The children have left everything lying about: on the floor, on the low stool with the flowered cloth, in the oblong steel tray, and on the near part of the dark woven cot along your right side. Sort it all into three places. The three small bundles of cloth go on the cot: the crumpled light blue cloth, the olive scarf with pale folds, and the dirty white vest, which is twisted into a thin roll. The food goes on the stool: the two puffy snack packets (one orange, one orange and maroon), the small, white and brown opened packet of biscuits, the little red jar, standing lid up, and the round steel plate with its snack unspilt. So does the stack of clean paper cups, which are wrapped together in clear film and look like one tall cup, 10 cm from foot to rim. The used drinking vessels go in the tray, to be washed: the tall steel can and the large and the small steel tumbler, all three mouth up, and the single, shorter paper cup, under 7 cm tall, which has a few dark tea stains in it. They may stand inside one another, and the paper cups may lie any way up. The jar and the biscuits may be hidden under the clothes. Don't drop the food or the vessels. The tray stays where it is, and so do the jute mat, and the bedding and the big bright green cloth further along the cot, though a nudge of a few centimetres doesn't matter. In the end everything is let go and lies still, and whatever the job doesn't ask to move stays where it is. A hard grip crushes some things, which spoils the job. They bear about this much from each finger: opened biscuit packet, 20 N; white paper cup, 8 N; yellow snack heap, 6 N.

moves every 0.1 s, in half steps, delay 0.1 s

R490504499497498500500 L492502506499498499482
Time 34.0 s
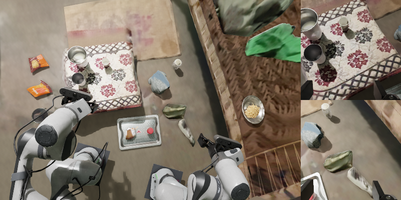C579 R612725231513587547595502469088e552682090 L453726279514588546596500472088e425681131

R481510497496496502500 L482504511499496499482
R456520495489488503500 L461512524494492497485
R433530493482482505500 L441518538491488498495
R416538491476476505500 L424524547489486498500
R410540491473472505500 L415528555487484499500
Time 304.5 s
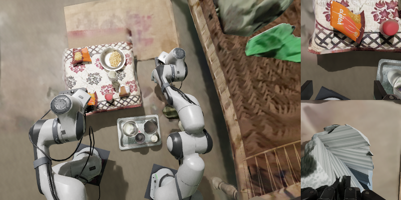C579 R571802339501600500484500599012e577701224 L445750263500600500598500520089e457668145

R505502494
R506498497
R504496498
R504496498
R504496498
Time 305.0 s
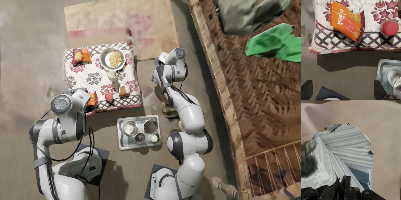C579 R571802339500600500484500599012e577700224 L445750263500600500598500520089e457668145

R503498500
hold
hold
hold
hold
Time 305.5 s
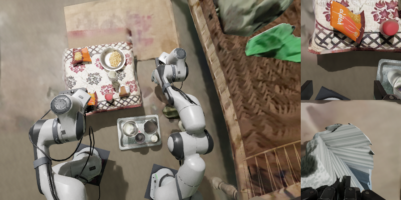C579 R571802338500600500483500599012e577699223 L445750263500600500598500520089e457668145

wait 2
R501490501
R503478500
R507448495500508500490
R509420490501516501490
R519392479502528504490
R523376469500536506490
R525370458500544508490
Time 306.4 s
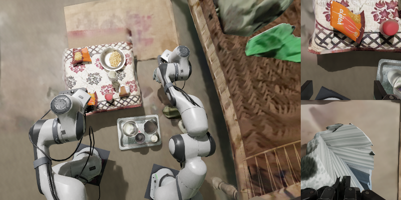C579 R574788338500600500491500600012e578693220 L445750263500600500598500520089e457668145

R528372452500546508490
R530378446500550508490
R536382443500550508490
R540386442500552508490
R544388443500554508490
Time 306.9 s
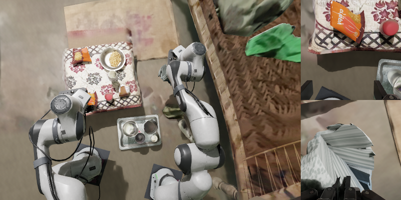C579 R583761329497600502521499598012e580679209 L445750263500600500598500520089e457668145

R550392443503556508490
R553394445503558508490
R557396444505558510490
R560398446505558510490
R564402445506560508490
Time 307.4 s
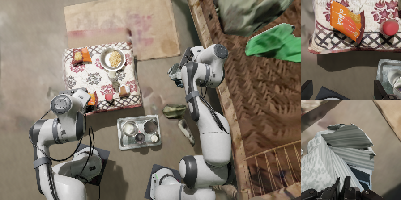C579 R595740320495600505552498585011e582669197 L445750263500600500598500520089e457668145

R567404447506560508490
R567412450506560508490
R567416453508558510490
R563428457508554510490
R559436462508550510490
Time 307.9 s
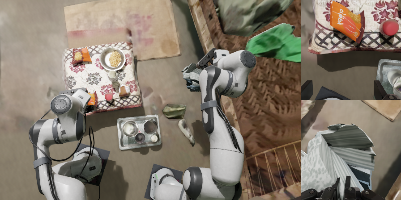C579 R608724311495599510576497565011e583664188 L445750263500600500598500520089e457668145

R558444466508546510490
R557448471509546508490
R560450470509546508490
R561452472509546508490
R564454472509544508490
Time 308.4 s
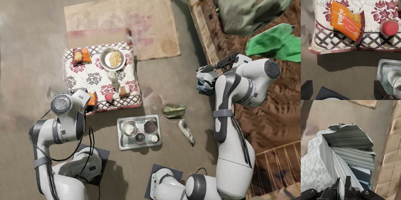C579 R622713304497599515590497542011e584660181 L445750263500600500598500520089e457668145

R567456471509544508490
R568458473510544507490
R570460474510544507490
R571464476510544507490
R574466475510544507490
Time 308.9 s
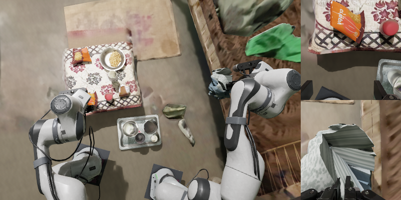C579 R637705296500598519598497518011e585659177 L445750263500600500598500520089e457668145

R577468478512544505490
R578470479512544505490
R580472484514544505490
R583474486516542504490
R587478490516542501490
